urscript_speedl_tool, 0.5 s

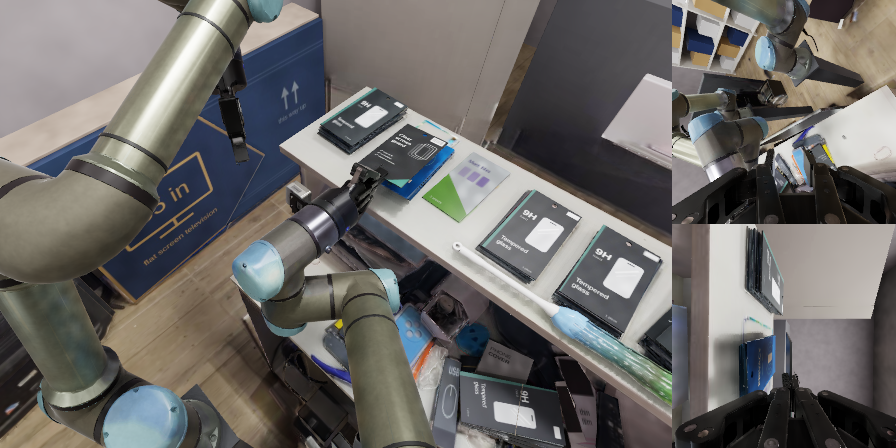R 79 513 486, 62 14 77, 9 -99 11, 3. L -171 477 501, 19 69 -70, -19 73 66, 35. Camera 913, 0 81 59, 100 0 0

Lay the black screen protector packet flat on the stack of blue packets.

speedl(in_tool([-0.001, -0.001, 0.010, 0.02, -0.03, -0.01]), a=5) # right
rq_move(255) # right
speedl(in_tool([0.005, 0.000, 0.000, -0.01, 0.00, 0.01]), a=5) # left
rq_move(153) # left
